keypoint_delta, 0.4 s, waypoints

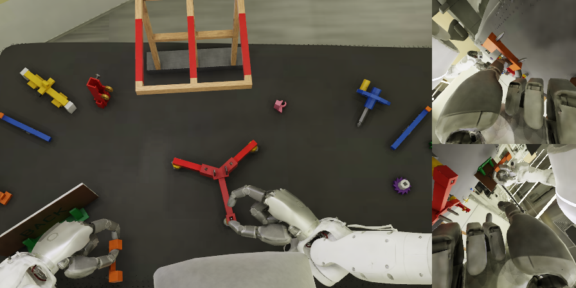R 34 878 150, -96 26 -4, 5 1 -100, 27, tips -49 -73 197, -46 -106 197, -28 -73 100, -8 -77 94, 10 -85 84. L -210 931 93, 64 77 0, -12 10 99, 17, tips -46 80 192, -46 106 191, -28 77 99, -7 79 94, 11 85 83. Camera 1015, 0 95 32, 100 0 0

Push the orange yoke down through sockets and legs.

R443480480496501480518538482i500500500m500500500 L513498509517487476511491510
